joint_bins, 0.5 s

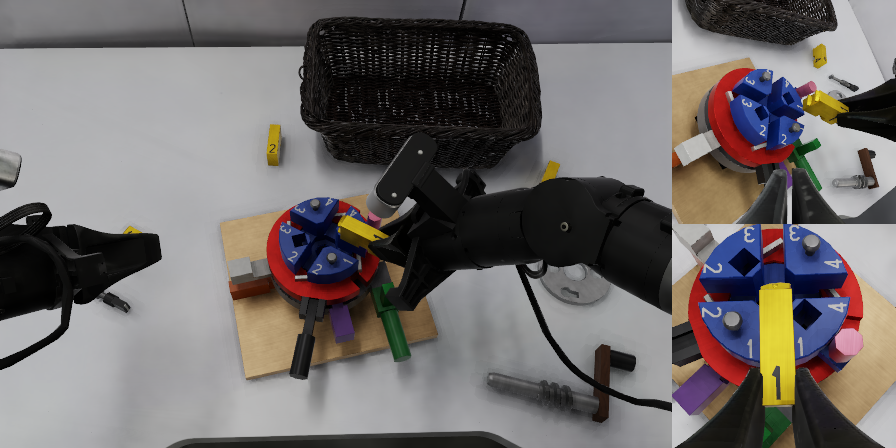R joints 37 86 -53 30 28 -44, 277 -47 158, 32 54 -77, 86 -51 0, 14. L joints 9 55 -34 -66 60 50, 230 159 241, 48 -73 -49, -34 -67 66, 0. Camera -9 9 698, 50 -1 -87, -1 -100 1

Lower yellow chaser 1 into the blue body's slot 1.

127 131 134 139 120 116 0 128 128 128 128 128 128 0
